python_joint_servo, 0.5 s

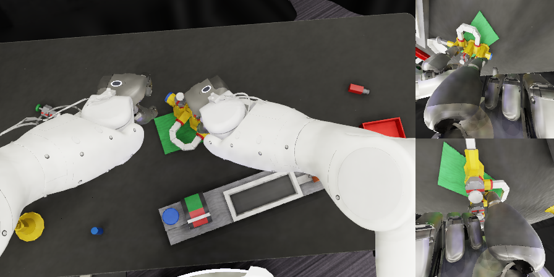R joints 104 -2 -57 74 -50 -11 -25, 525 -3 71, 0 0 -100, -100 -6 0, 42, tips -51 -72 201, -49 -122 199, -28 -76 99, -8 -78 92, 10 -84 81. L joints 113 -15 -60 85 -35 -18 -24, 546 104 130, 4 -17 -98, 97 23 0, 25, tips -43 83 198, -42 117 199, -19 77 101, 2 79 94, 19 86 84. Camera 241 7 956, 25 -2 -97, -10 -100 0
right.servo_j([1.822, -0.039, -0.995, 1.292, -0.869, -0.194, -0.431])
right.gripper.move(0.042)
right.move_thumb(-0.051, -0.072, 0.201)
right.move_index(-0.049, -0.122, 0.199)
right.move_middle(-0.028, -0.076, 0.099)
right.move_ring(-0.008, -0.078, 0.092)
right.move_little(0.010, -0.084, 0.081)
left.servo_j([1.974, -0.267, -1.052, 1.486, -0.610, -0.319, -0.423])
left.gripper.move(0.025)
left.move_thumb(-0.043, 0.083, 0.198)
left.move_index(-0.042, 0.117, 0.199)
left.move_middle(-0.019, 0.077, 0.101)
left.move_ring(0.002, 0.079, 0.094)
left.move_little(0.019, 0.086, 0.084)

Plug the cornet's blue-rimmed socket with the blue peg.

right.servo_j([1.812, -0.036, -1.000, 1.282, -0.871, -0.197, -0.425])
right.gripper.move(0.041)
right.move_thumb(-0.051, -0.073, 0.201)
